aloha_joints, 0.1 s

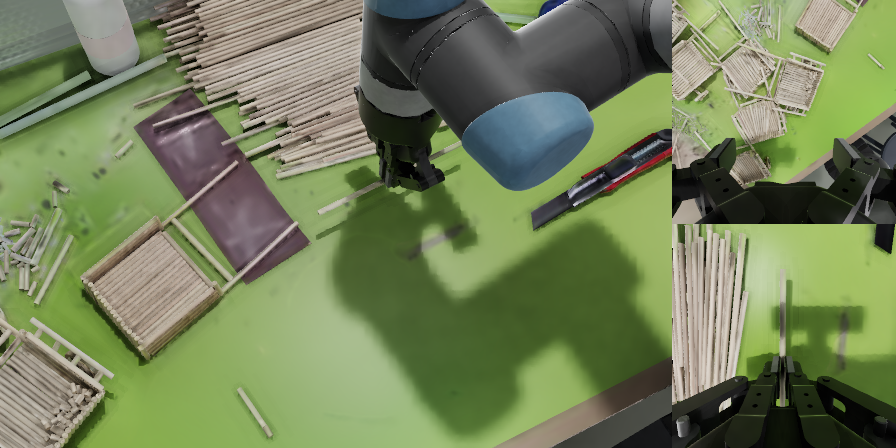R joints -172 -83 131 -139 -90 95, 389 -118 55, 0 0 -100, -100 -5 0, 5. L joints -203 -117 117 -89 -89 18, 325 322 306, -2 3 -100, -66 -75 -1, 85. Camera 52 106 792, 38 -18 -91, -43 -90 0
[-3.542, -2.034, 2.036, -1.545, -1.555, 0.320, 1.00, -2.998, -1.444, 2.295, -2.420, -1.568, 1.658, 0.05]

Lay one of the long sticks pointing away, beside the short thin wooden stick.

[-3.542, -2.034, 2.036, -1.545, -1.555, 0.320, 1.00, -2.894, -1.444, 2.306, -2.432, -1.568, 1.457, 0.00]
